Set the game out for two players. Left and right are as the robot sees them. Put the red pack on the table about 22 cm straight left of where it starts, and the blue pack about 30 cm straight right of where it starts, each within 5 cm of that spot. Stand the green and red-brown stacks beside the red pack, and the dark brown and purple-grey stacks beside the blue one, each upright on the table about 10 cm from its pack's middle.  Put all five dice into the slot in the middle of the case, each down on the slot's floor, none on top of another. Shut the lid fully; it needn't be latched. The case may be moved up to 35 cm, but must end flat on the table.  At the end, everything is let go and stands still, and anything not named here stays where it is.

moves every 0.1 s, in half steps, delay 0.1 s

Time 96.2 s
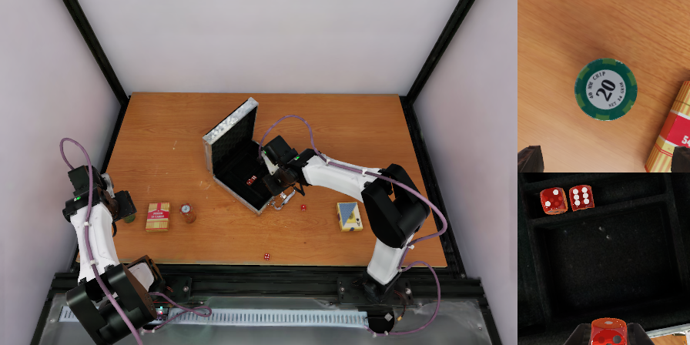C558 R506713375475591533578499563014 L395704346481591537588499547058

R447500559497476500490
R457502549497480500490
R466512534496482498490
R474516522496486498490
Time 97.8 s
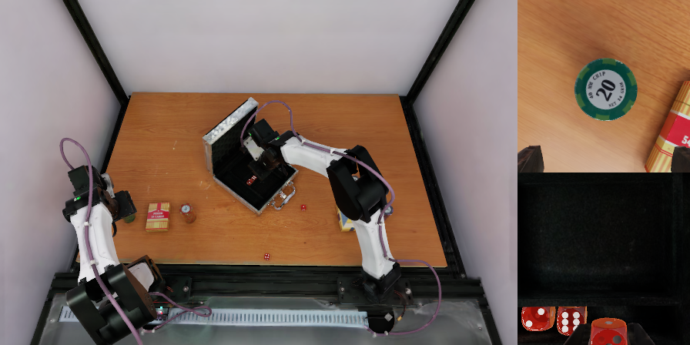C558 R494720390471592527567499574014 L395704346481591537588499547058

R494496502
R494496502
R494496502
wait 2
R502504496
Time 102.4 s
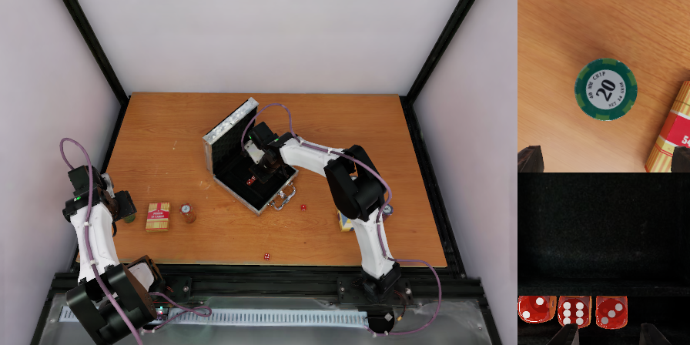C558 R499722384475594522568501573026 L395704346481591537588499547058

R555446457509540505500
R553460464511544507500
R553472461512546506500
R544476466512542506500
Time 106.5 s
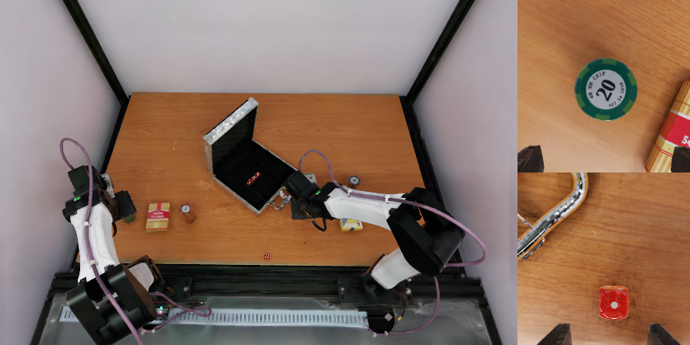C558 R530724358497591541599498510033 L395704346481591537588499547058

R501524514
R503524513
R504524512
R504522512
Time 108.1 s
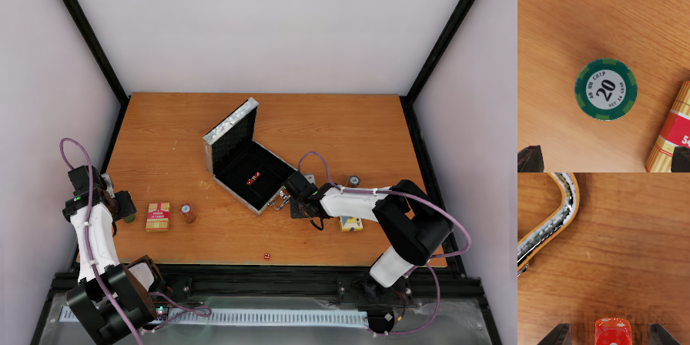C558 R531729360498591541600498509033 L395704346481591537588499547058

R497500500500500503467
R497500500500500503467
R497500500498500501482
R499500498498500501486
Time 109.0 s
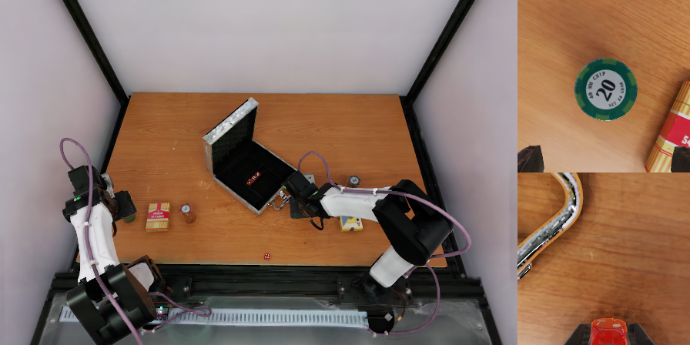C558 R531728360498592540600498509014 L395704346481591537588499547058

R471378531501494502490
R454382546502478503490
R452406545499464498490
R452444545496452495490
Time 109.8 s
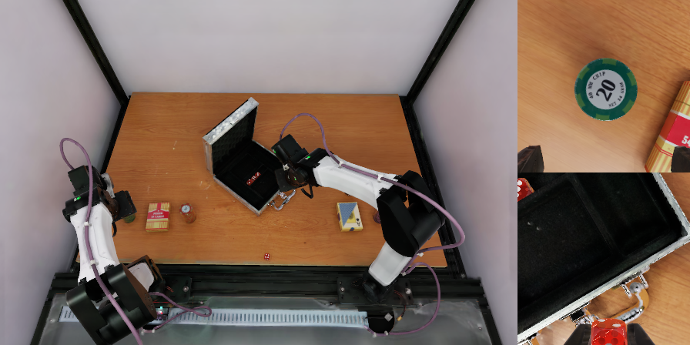C558 R517710374486591538594499535014 L395704346481591537588499547058

R451484541500462500490
R446490547500458500490
R444494546498454501490
R446490542500462503490
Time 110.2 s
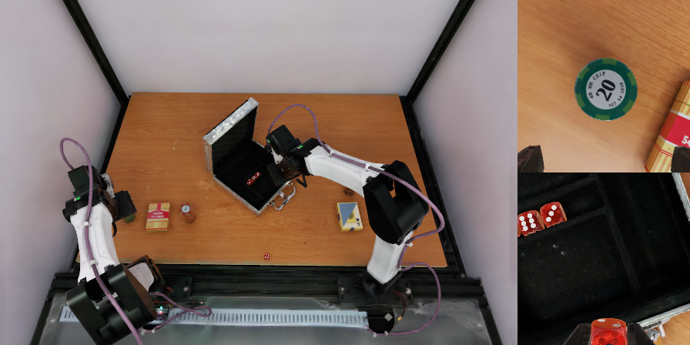C558 R509710382480592534585499552014 L395704346481591537588499547058

R446498545500460503490
R450504536500460500490
R450502536501460502490
R459512529501468502490
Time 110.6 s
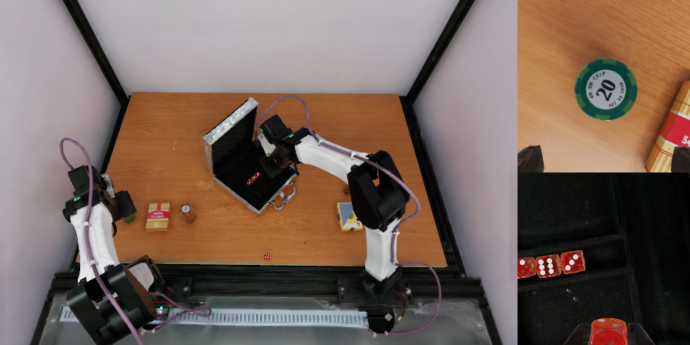C558 R502712390474592531575499566014 L395704346481591537588499547058

R472518516498478501490
R477516513500484503490
R477512516501488504490
R478504517504490505490
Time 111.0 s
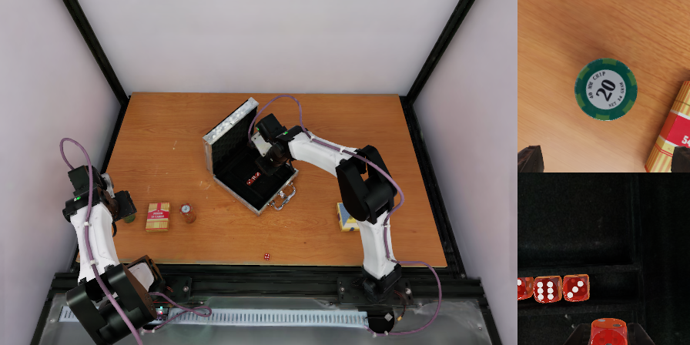C558 R500718390474593526569499572014 L395704346481591537588499547058

R476498521505492506490
R474494522506494508490
R474494522506494508490
R476496521505494506490
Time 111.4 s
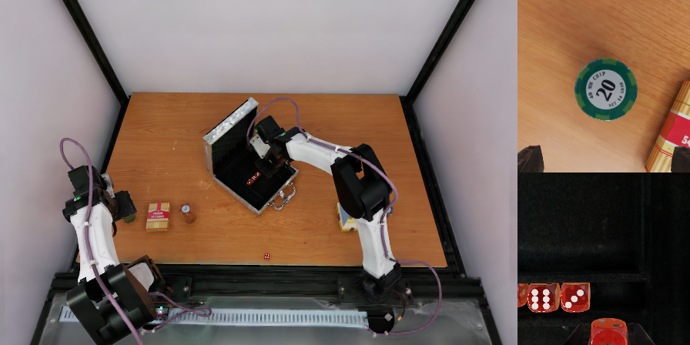C558 R499721391473593525567499574014 L395704346481591537588499547058

R478492520505496506490
R479488519505496506490
R482484516506498508490
R483480514506498508490
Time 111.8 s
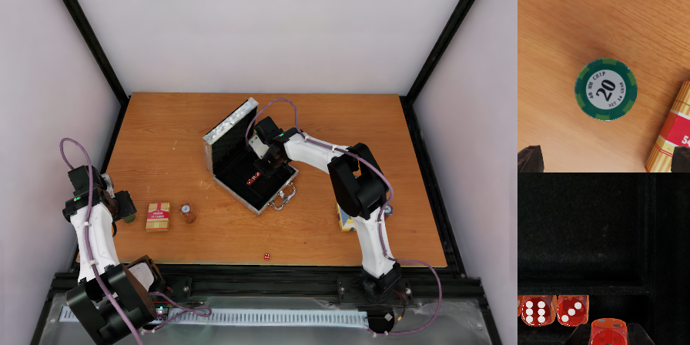C558 R498722392473593525566499575014 L395704346481591537588499547058

R483480514506498508490
R484482512503498508490
R486482511504498505490
R490486510
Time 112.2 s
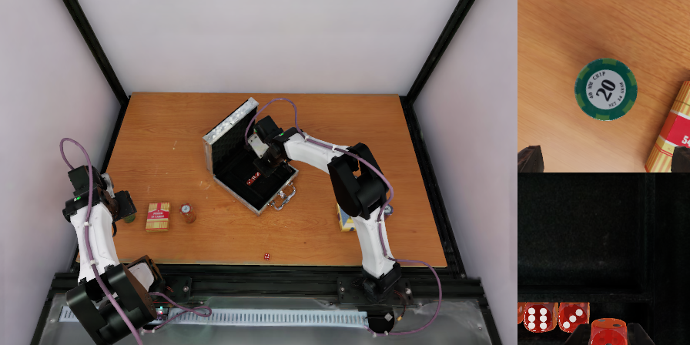C558 R497720393471592526566500575014 L395704346481591537588499547058

R495494504
hold
R502504496
R502504496
R502504496
R503504498
R503504498
R503504498
R503504498
R503504498
R502504499
R502508496
R502512496
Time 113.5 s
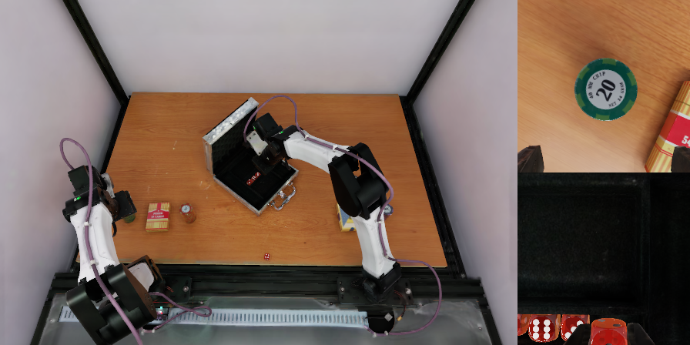C558 R496719394470592527566500575014 L395704346481591537588499547059

R502514496496500498490
R504518495
R504520495
R504518495496500498490
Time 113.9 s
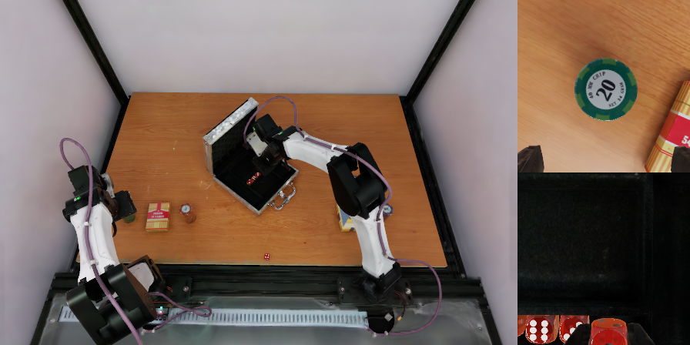C558 R496721394471592526566500575014 L395704346481591537588499547059

R504516495
R504518495496500498490
R504520495
R504520495496500498490
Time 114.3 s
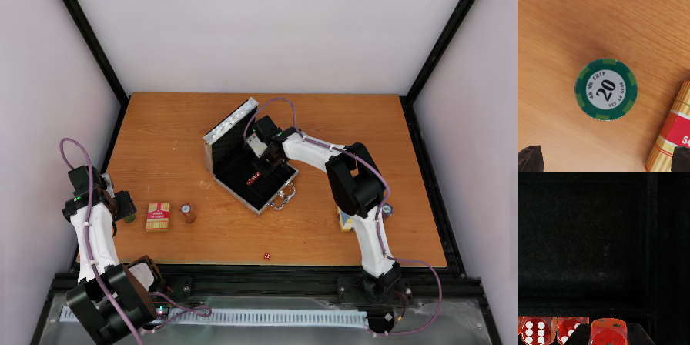C558 R496723394472593524566500575014 L395704346481591537588499547059

R504516495
R502510496
R502506496
R503504498
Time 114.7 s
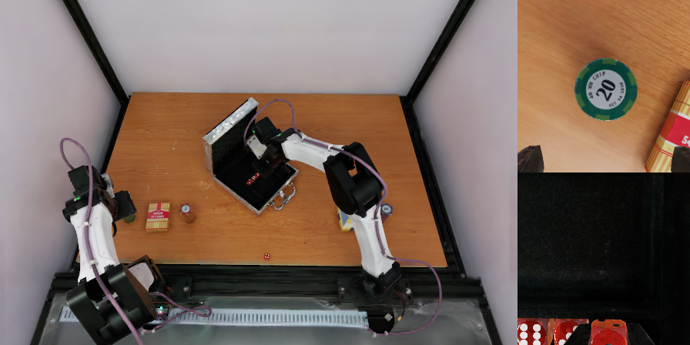C558 R497725393472593523566501576014 L395704346481591537588499547059

R503504498
R500504497
R503504498
R503504498
R503504498
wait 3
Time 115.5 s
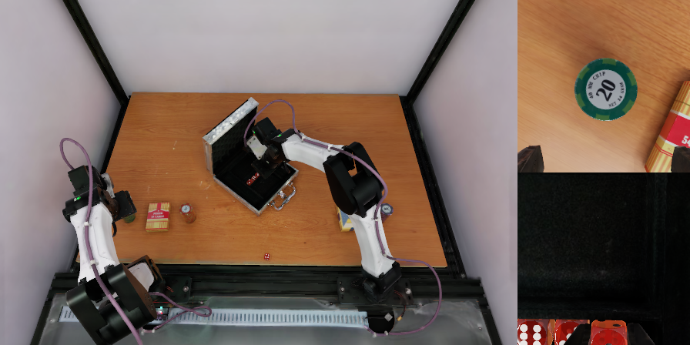C558 R497725393472593523566501576014 L395704346481591537588499547059

hold
R498500494
R494500489
R490500487
R489500483
R489500483
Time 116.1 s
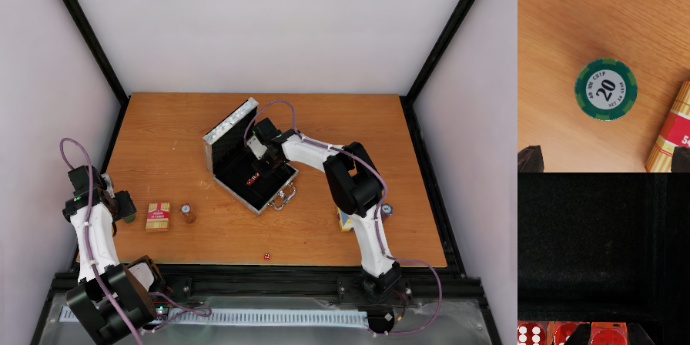C558 R497725393471593524566501576014 L395704346481591537588499547059

R486498478
R488498479
R491498482
R492498483
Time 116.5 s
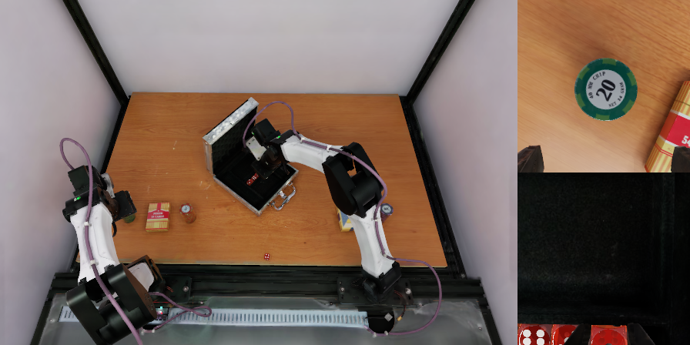C558 R496725393472593524565500576014 L395704346481591537588499547059

R492498483
R492496483
R492498483
R492498483
R493498485
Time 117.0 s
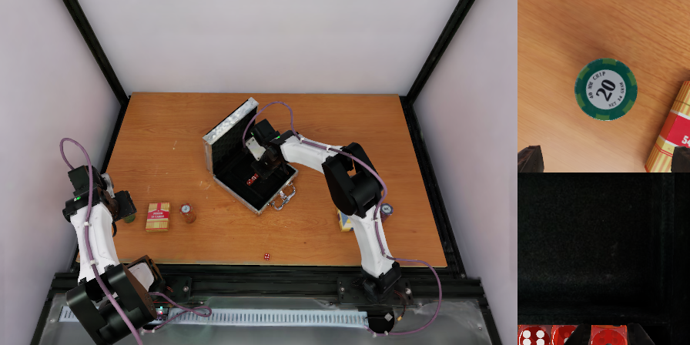C558 R495725392472593525566500575014 L395704346481591537588499547059

R496498485
R500498490
R504498495
R506498498
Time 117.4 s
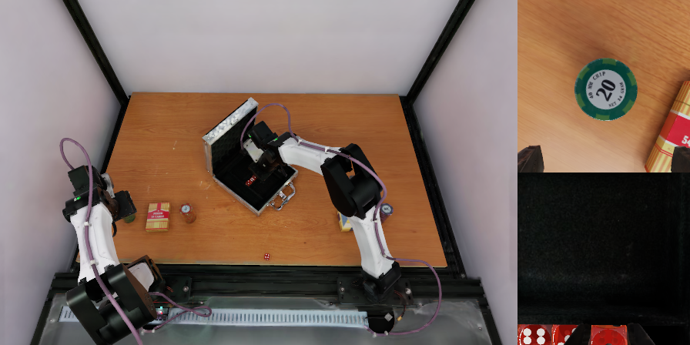C558 R494725391472593525566500575014 L395704346481591537588499547059

R506498498
R506498498
R506498501
R506498501
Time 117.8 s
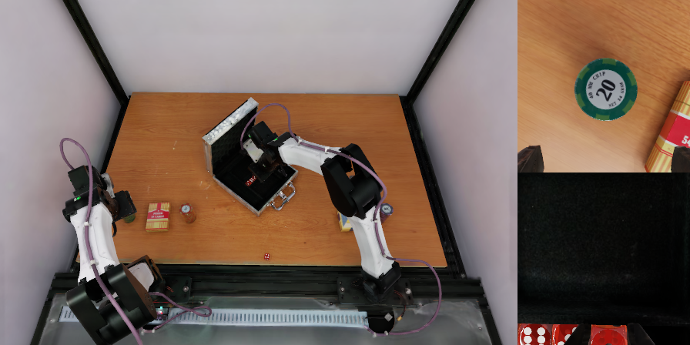C558 R494725390472593524566501575014 L395704346481591537588499547059

R507498502
R505496504
R504496505
R502496503
R502498503
R501498504
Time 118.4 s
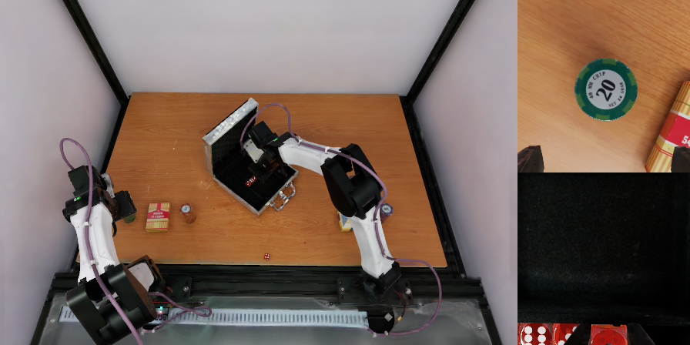C558 R494725390472593523566501575014 L395704346481591537588499547059

R501496504502500499514
R500498503502500499513
R500498503502500499512
R497498502
hold
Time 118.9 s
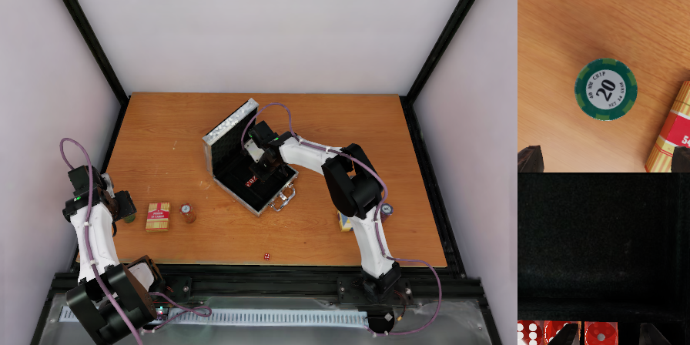C558 R495725390472593523566501575026 L395704346481591537588499547059

R498500504
R498488504
R498476504
R499456476501508502500
R501440446502516503500
R501440420504528502500
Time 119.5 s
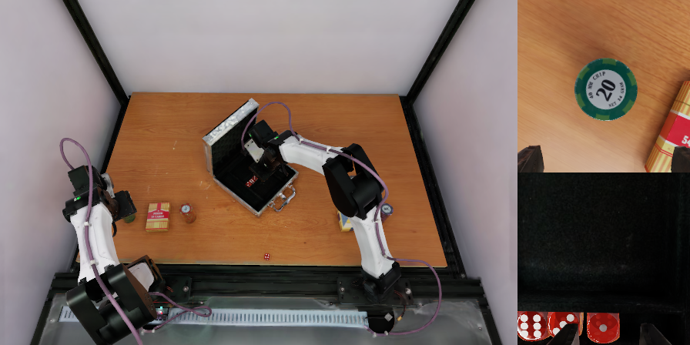C558 R496723387475594521567502574026 L395704346481591537588499547059

R497450411508536504500
R492466428509540505500
R497486434509546505500
R499492440511550507500
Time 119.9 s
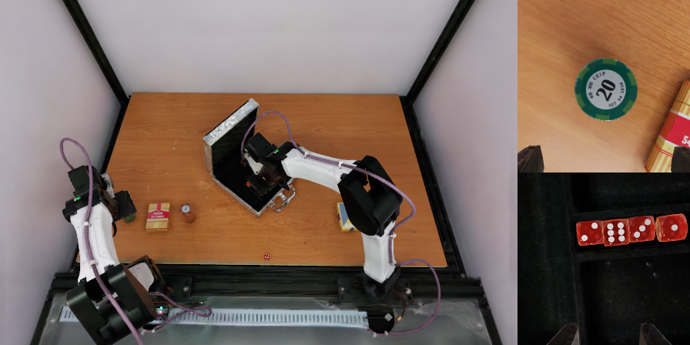C558 R497717370479595524576500565026 L395704346481591537588499547059

R498492448513550507500
R492484448515550509500
R489482447517552512500
R494486449516550511500
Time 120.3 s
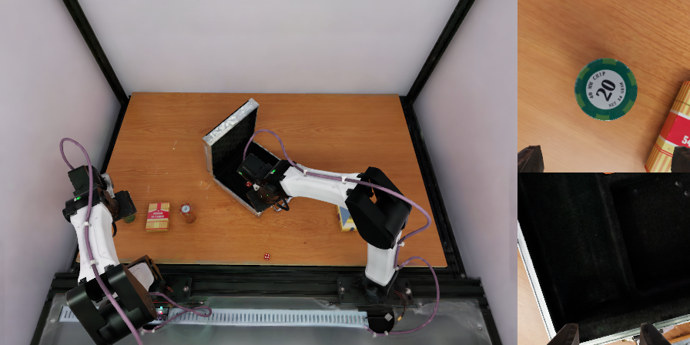C558 R497717358486595528587498550026 L395704346481591537588499547059

R499490440515550509500
R501490439513552507500
R506494442512550506500
R508496435511552504500
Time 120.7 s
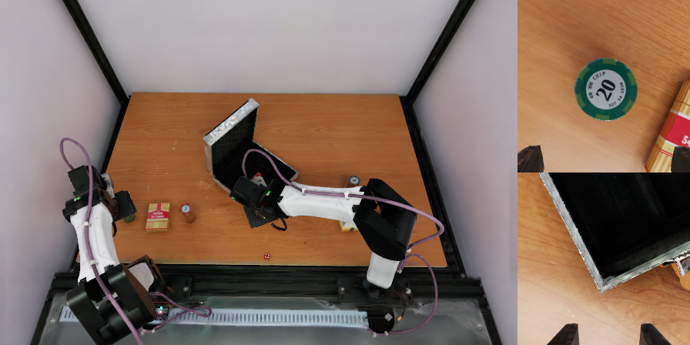C558 R497716347490594533594498535026 L395704346481591537588499547059

R511496433511554504500
R512496437511552504500
R514496433511552504500
R515496438512552506500
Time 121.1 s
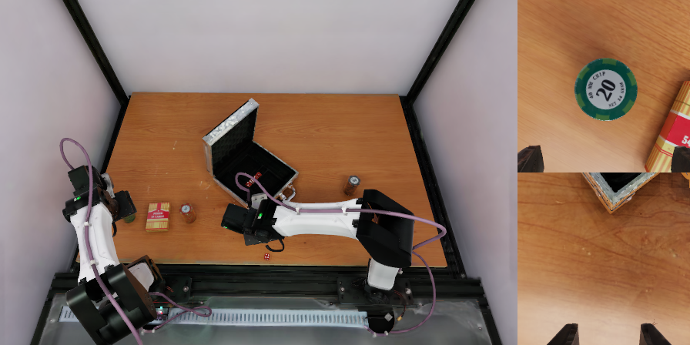C558 R498716332499594535599496514026 L395704346481591537588499547059

R512496440514550505500
R506496462512540506500
R502500473511534504500
R496504482511530504500
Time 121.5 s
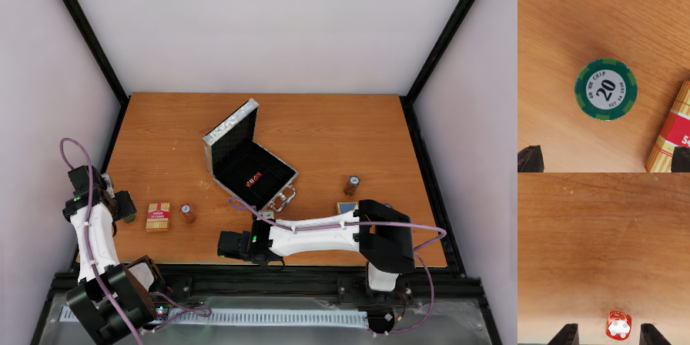C558 R499715323503593537600497499026 L395704346481591537588499547059

R495506481511526504500
R491510479511522501500
R493512485510518500500
R493510491510516500500
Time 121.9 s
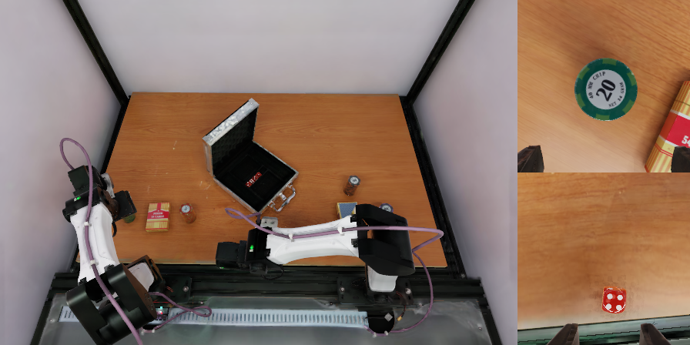C558 R500716318507593537599497488026 L395704346481591537588499547059

R492510493510514503500
R492508493510512503500
R491510492510512503500
R491510495510510500500
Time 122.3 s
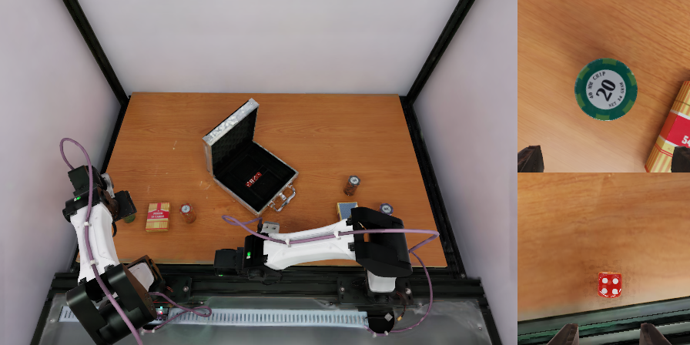C558 R500716316508593537598498483026 L395704346481591537588499547059

R490508500510506500500
R489506506508504501500
R489506509508504501500
R490504510508502501500
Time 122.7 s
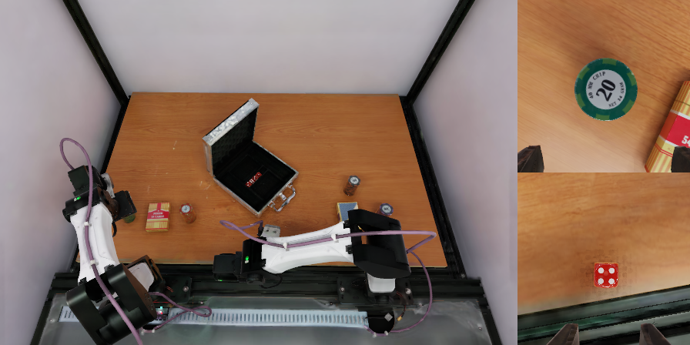C558 R501717314510592537598498480026 L395704346481591537588499547059

R490504510508502501500
R492504509507500499500
R491504505
R492502503
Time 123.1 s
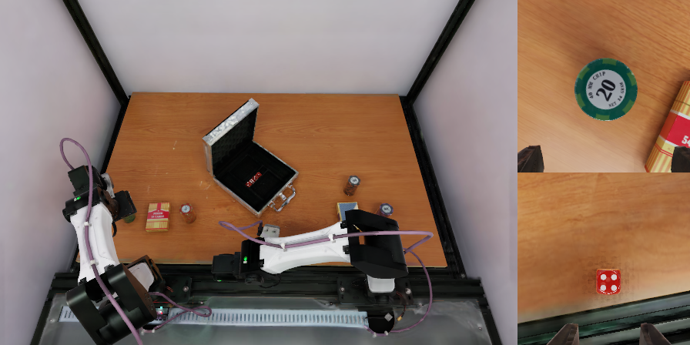C558 R500717315511591540598498479026 L395704346481591537588499547059

R494500502
R496500501
R496500498
R496500498
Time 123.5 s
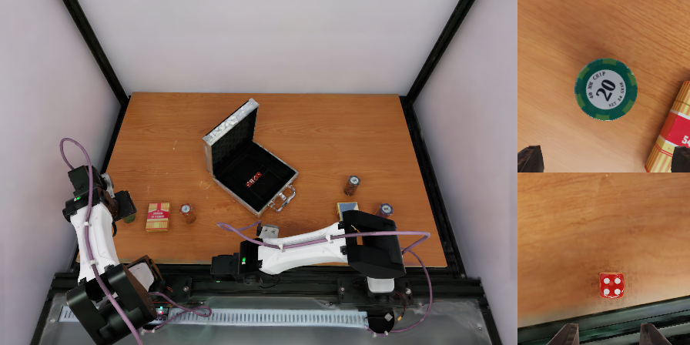C558 R500717315511591541598498479026 L395704346481591537588499547059

R496500498
hold
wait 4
R503518508500502500508
R505532514500502500508
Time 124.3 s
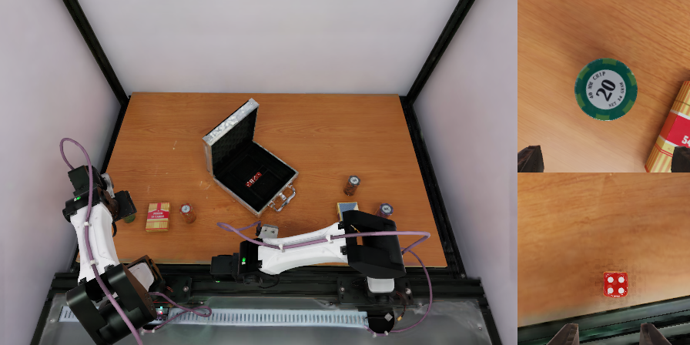C558 R499717315510591541598499480029 L395704346481591537588499547059

R509544518500502500505
R518550519
R520546520
R515538519
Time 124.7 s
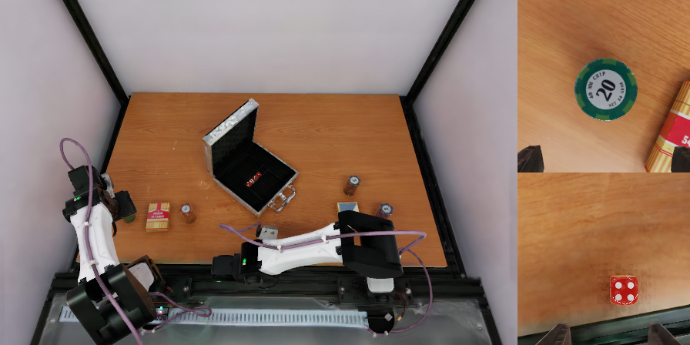C558 R499722317508591541598501478033 L395704346481591537588499547059

R515532516
R515532516
R519532515499498493500
R519532515499498493500
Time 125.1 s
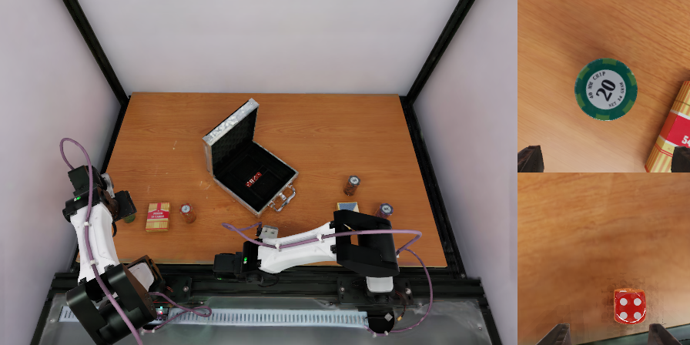C558 R498725318507591541598502478033 L395704346481591537588499547059

R521528514499498493500
R520522510499498493500
R519516508499498493500
R519514508499498493500
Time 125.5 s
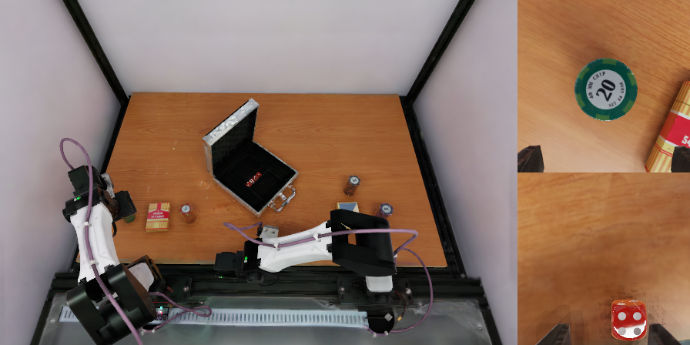C558 R499727319508591541598502478033 L395704346481591537588499547059

R521514507499498493500
R521514507499498493500
R518512506499498493500
R511506504
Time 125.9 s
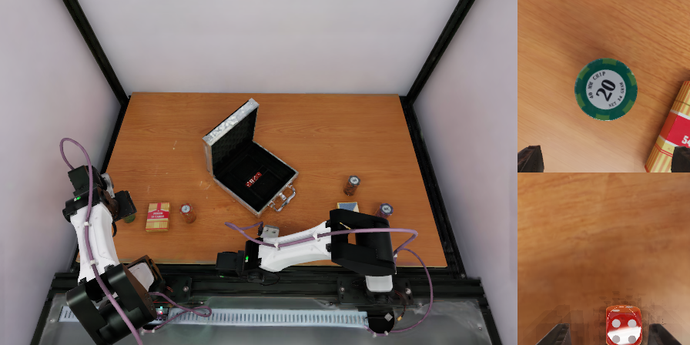C558 R500728319509591540598500479033 L395704346481591537588499547059

R504502502
hold
hold
hold
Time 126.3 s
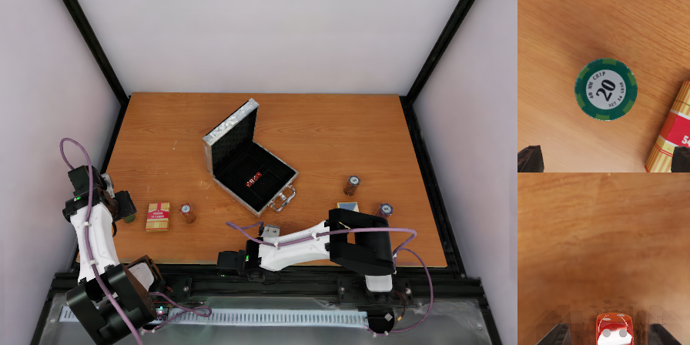C558 R501729320510591540598499479033 L395704346481591537588499547059

hold
R502500499500502500466
R502500499500502500466
R500500500500500500482
R502500499500500500486
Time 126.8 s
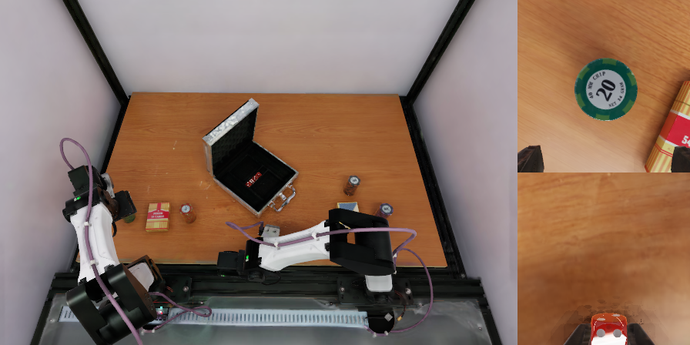C558 R501729320510591540598499479014 L395704346481591537588499547059

R500498500500500500486
R500498500500502500486
R500474513
R498448524
R498420552500490500490
R491396576500476503490
R486402589501462504490
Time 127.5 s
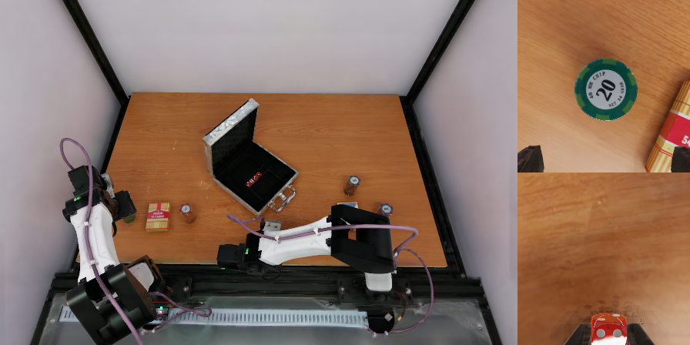C558 R502724326511591540598497479014 L395704346481591537588499547059

R486418592501454504490
R485446575501452502490
R478464576501448502490
R470470579499446506490
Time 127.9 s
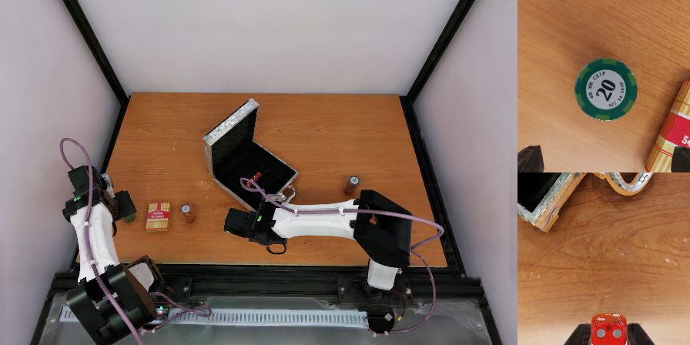C558 R504716340508591541600494495014 L395704346481591537588499547059

R465470573500450510490
R465472578500450513490
R459470580501446514490
R456470574499448516490
